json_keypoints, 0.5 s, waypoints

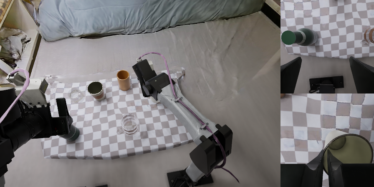R 406 -122 134, 57 -9 -81, 3 -99 14, 5. L 247 226 315, 67 -6 -74, -9 -100 0, 87. Camera 57 -17 755, 48 -8 -87, -16 -99 0
{"right": {"points": [336.8, -110.6, 232.2, 405.1, -109.1, 132.7, 406.0, -134.2, 136.1]}, "left": {"points": [166.9, 232.9, 404.1, 242.1, 172.8, 314.9, 251.6, 279.0, 314.9]}}

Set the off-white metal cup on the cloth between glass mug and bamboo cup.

{"right": {"points": [340.5, -54.7, 207.0, 405.7, -45.7, 106.2, 408.4, -65.4, 108.2]}, "left": {"points": [167.0, 232.9, 404.1, 242.1, 172.7, 314.8, 251.6, 279.1, 315.0]}}
